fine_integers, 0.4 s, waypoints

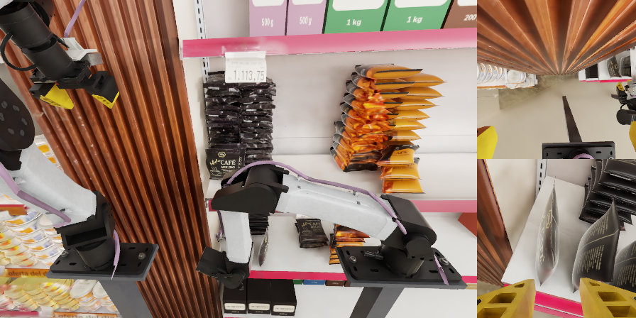R 198 51 143, 82 8 -57, 23 -95 20, 32. L 187 355 686, 45 0 -90, 0 -100 0, 94. Camera -271 -15 801, 86 6 -50, 5 -100 -4
19807,5143,14253,26828,4599,14272,3249,18669,35458,68553,-30570,-18,-7183,9439

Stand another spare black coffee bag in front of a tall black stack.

25734,6841,10796,26601,4196,14206,3316,18671,35458,68554,-30571,-22,-7185,9440
